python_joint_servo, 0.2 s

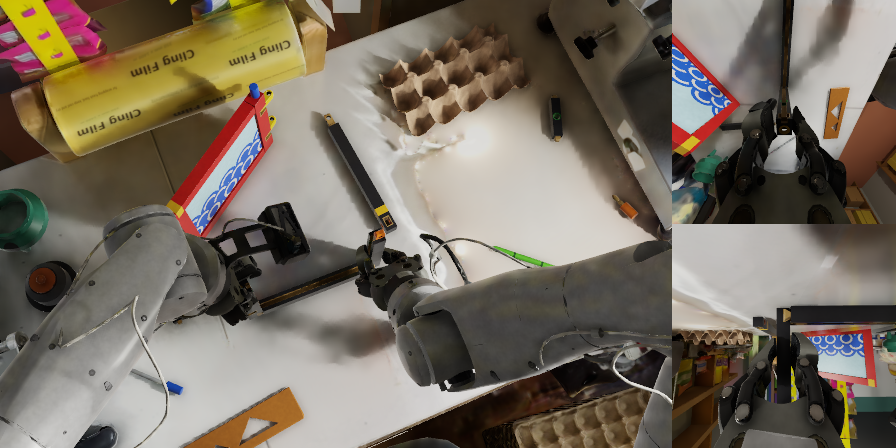R joints 57 -71 -64 -130 -88 -32 30, 429 -155 52, 66 2 -75, -2 100 1, 19. L joints 133 72 -141 -87 -24 -37 -49, 433 32 141, 1 -26 -96, -100 -4 0, 19. Camera 200 2 1063, 28 -12 -95, -39 -92 0
right.servo_j([1.003, -1.240, -1.111, -2.276, -1.544, -0.565, 0.527])
right.gripper.move(0.019)
left.servo_j([2.322, 1.256, -2.457, -1.519, -0.420, -0.637, -0.855])
left.gripper.move(0.019)

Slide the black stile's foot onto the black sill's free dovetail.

right.servo_j([0.996, -1.243, -1.106, -2.274, -1.529, -0.569, 0.539])
right.gripper.move(0.004)
left.gripper.move(0.004)
